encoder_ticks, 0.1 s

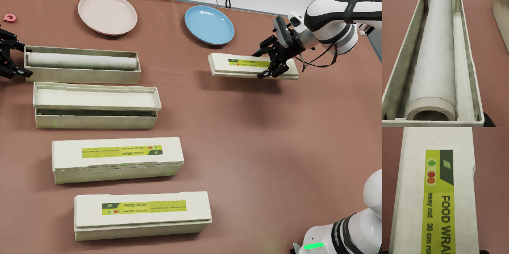R joints -36 38 35 -111 15 139 -109, 614 -464 79, 0 50 -87, 100 1 0, 79. L joints 45 74 -58 -111 -5 157 104, 602 250 33, 5 -86 -50, -100 -5 0, 81. Camera -113 183 892, 48 -36 -80, -17 -93 32
1640,2478,2445,789,2217,3624,813,79,2559,2890,1385,782,1995,3831,3236,81

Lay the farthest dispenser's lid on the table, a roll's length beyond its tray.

1603,2501,2432,825,2218,3574,764,40,2559,2890,1385,782,1995,3831,3236,40
